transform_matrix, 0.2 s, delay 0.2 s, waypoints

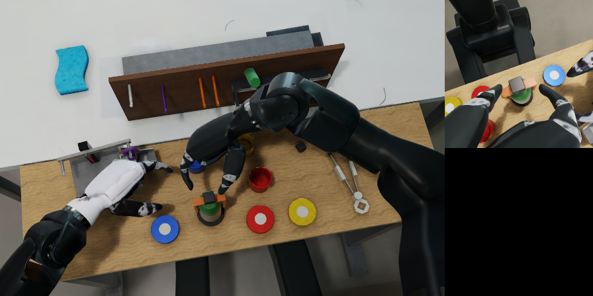R 384 62 182, -63 14 -76, 29 95 -7, 44, tips 7 89 174, 8 151 188, -6 95 121, -25 98 124, -43 98 120. L 403 146 121, -23 -71 -66, 91 -40 12, 60, tips 4 104 165, 4 185 166, 14 112 108, 34 115 106, 51 120 104. Camera 182 60 1021, 31 -4 -95, -13 -99 0
right matrix: -0.717 0.292 -0.633 0.384 0.268 0.954 0.135 0.062 0.643 -0.073 -0.762 0.182; gripper: 0.044; thumb: 0.007 0.089 0.174; index: 0.008 0.151 0.188; middle: -0.006 0.095 0.121; ring: -0.025 0.098 0.124; little: -0.043 0.098 0.120
left matrix: 0.353 0.908 -0.226 0.403 0.576 -0.402 -0.712 0.146 -0.737 0.121 -0.665 0.121; gripper: 0.060; thumb: 0.004 0.104 0.165; index: 0.004 0.185 0.166; middle: 0.014 0.112 0.108; ring: 0.034 0.115 0.106; little: 0.051 0.120 0.104

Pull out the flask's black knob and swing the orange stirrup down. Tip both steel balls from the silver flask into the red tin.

right matrix: -0.718 0.291 -0.633 0.384 0.268 0.954 0.135 0.063 0.643 -0.072 -0.763 0.184; gripper: 0.041; index: 0.008 0.152 0.188
left matrix: 0.232 0.931 -0.280 0.380 0.508 -0.362 -0.782 0.112 -0.830 0.039 -0.557 0.086; gripper: 0.066; thumb: 0.004 0.105 0.165
